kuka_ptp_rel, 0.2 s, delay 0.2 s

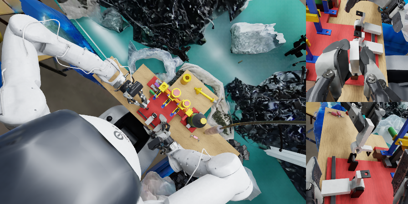R joints -175 71 93 -108 -12 39 -81, 222 -44 159, 18 98 0, 93 -16 33, 99. L joints 23 -32 22 -107 49 -20 27, 252 40 163, 2 -97 -25, -100 -4 8, 11. Camera 241 -31 985, 6 6 -100, 69 -73 0

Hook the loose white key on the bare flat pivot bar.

R: GRIP(99.7)
L: PTP_REL {A1 -0.14, A2 -1.25, A3 -0.04, A4 1.14, A5 2.11, A6 -0.04, A7 1.15}
L: GRIP(0.0)
